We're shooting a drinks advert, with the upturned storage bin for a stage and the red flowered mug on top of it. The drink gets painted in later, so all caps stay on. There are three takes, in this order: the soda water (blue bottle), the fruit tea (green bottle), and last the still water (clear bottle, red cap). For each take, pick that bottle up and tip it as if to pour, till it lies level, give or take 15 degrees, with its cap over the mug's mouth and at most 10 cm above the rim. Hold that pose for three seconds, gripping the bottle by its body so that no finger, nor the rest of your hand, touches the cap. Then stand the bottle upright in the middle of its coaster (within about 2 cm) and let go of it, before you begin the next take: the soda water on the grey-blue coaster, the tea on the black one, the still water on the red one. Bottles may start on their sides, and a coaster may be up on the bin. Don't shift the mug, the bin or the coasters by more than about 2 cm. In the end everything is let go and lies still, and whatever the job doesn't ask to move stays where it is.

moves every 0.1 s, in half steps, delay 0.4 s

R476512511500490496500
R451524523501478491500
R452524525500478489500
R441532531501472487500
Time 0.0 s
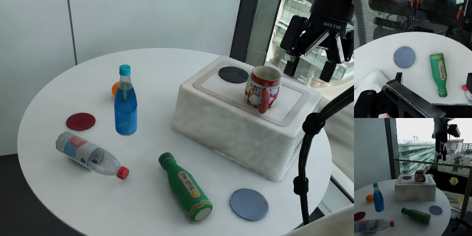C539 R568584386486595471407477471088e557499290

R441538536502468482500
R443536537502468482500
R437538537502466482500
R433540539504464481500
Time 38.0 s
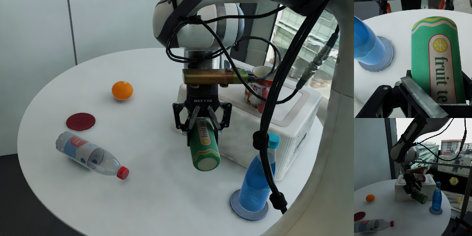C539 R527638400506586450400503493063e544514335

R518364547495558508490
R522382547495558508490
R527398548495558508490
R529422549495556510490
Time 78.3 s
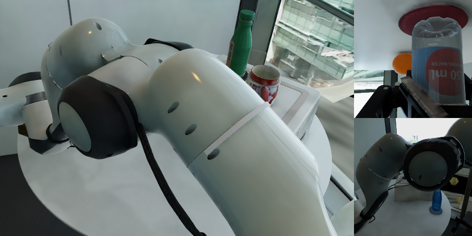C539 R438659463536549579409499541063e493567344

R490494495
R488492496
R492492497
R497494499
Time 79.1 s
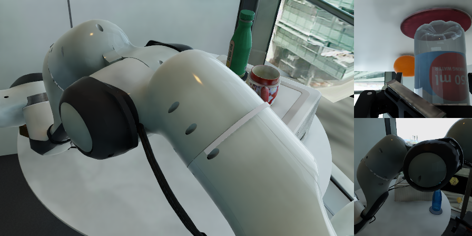C539 R439661463536550579409500542088e493567344

R478462442
R464434411
R459414387
R467396386
R481386396
R499404419
R512424437
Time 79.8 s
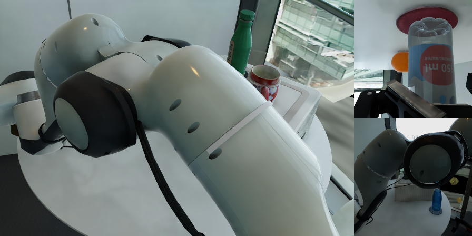C539 R434656458535549579409500541088e492563342

R519454456
R521474466
R520492473
R517500478
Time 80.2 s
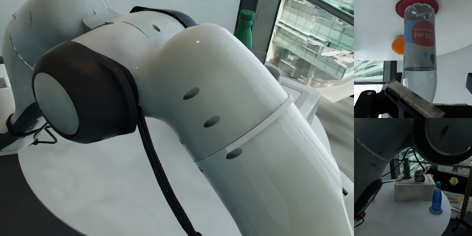C539 R426639445535549580409500541088e491551335

R514502482
R513502484
R511500485
R510498488
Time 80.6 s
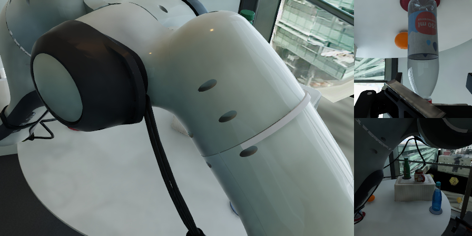C539 R427634442536549580409500541088e492545333

R507496491
R505496496
hold
hold
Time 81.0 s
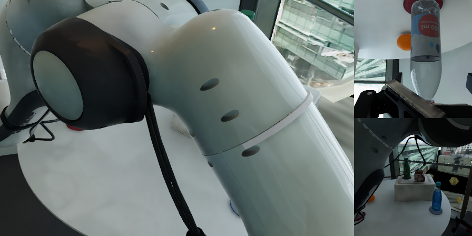C539 R428635441536550579409501541088e492544332

R499502503
R497504503
R496504501
R496504501
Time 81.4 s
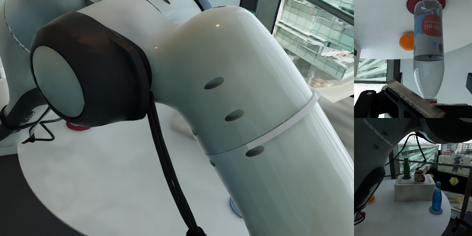C539 R429634440537550578409501542088e493543331

R496504501
R497504503
R497504503
R497504503
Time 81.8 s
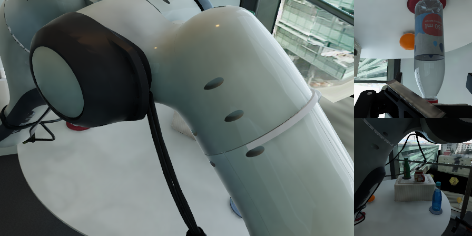C539 R429634440537550578409501542088e493543331

R497504503
R496504501
R496504501
R497502503
R497500503
R497500503
R495500504
R495500504
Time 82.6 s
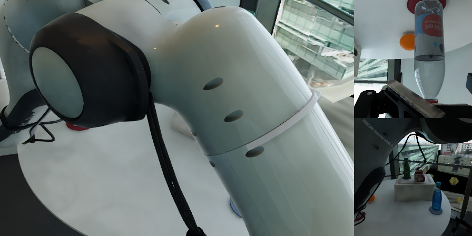C539 R429635440537550578409500542088e493543331

R495500504
R495500504
R497500503
hold
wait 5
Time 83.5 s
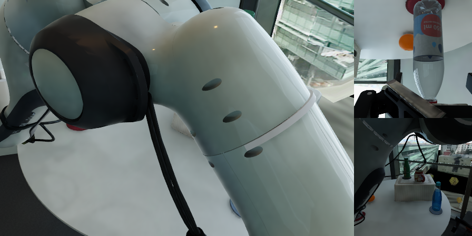C539 R429635440537550579409500542088e493543331

done
